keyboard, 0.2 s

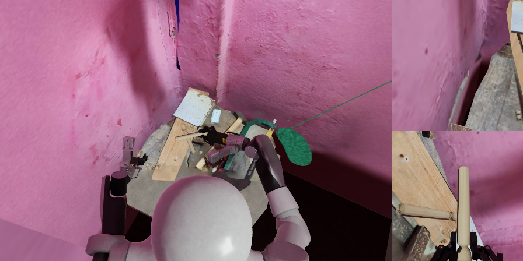R 51 1147 581, -82 38 42, -13 -85 52, 19. L -242 1259 521, 11 65 75, 99 -1 -15, 56. Camera 1273, 2 89 46, 100 -2 0

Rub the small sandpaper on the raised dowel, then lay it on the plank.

R> x19
